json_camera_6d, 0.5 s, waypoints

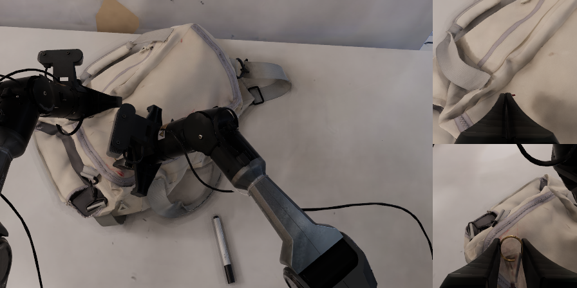R -169 24 785, -72 22 65, 10 -90 42, 23. L -237 -78 850, 19 -4 98, 98 1 -19, 0. Camera 895, 0 -41 -91
{"right": {"position": [-0.169, 0.024, 0.785], "rotation": [-0.682, -0.370, -0.631, 0.101, -0.902, 0.420], "gripper": 0.023}, "left": {"position": [-0.237, -0.078, 0.850], "rotation": [0.002, -0.999, -0.041, 0.981, 0.010, -0.193], "gripper": 0.000}}

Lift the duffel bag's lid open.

{"right": {"position": [-0.172, 0.026, 0.788], "rotation": [-0.682, -0.376, -0.628, 0.102, -0.899, 0.427], "gripper": 0.000}, "left": {"position": [-0.238, -0.078, 0.850], "rotation": [0.002, -0.999, -0.041, 0.981, 0.010, -0.193], "gripper": 0.000}}
